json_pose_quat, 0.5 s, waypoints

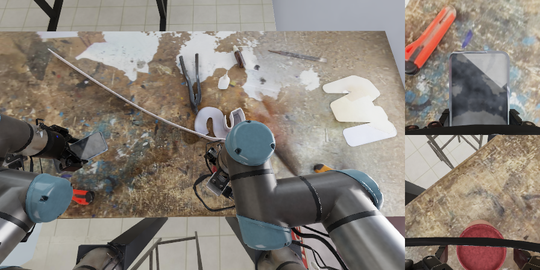R 321 -114 101, -10 2 -99, 62 78 -5, 88. L 391 371 91, 0 0 -100, 88 48 0, 78. Camera 294 -38 682, 25 -1 -97, -1 -100 1
{"right": {"position": [0.321, -0.114, 0.101], "rotation": [0.051, -0.332, -0.942, 0.006], "gripper": 0.088}, "left": {"position": [0.391, 0.371, 0.091], "rotation": [0.000, -0.510, -0.860, -0.002], "gripper": 0.078}}

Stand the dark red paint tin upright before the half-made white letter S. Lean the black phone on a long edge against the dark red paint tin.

{"right": {"position": [0.322, -0.114, 0.131], "rotation": [0.133, -0.459, -0.878, 0.016]}, "left": {"gripper": 0.055}}
